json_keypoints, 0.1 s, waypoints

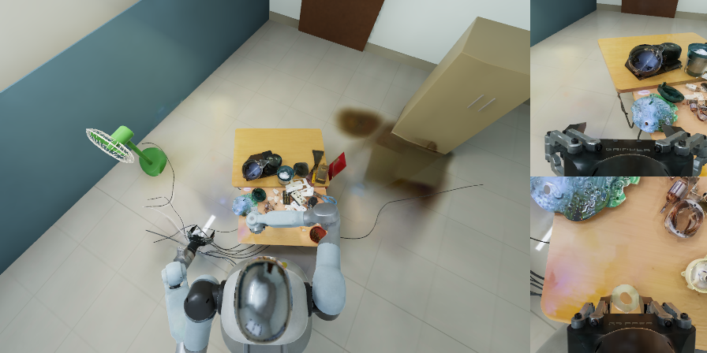R 322 57 51, 0 0 -100, 18 -98 0, 38. L 300 331 250, 79 -21 -58, -25 -97 2, 104. Camera 76 -12 1432, 41 2 -91, 2 -100 -1
{"right": {"points": [321.5, 57.3, 171.2, 316.7, 85.7, 51.1, 327.3, 28.7, 51.2]}, "left": {"points": [204.9, 356.6, 319.4, 284.1, 271.1, 251.4, 315.1, 390.7, 249.3]}}

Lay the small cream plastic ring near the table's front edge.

{"right": {"points": [316.0, 73.1, 155.2, 312.3, 98.1, 35.2, 321.1, 48.4, 35.2]}}
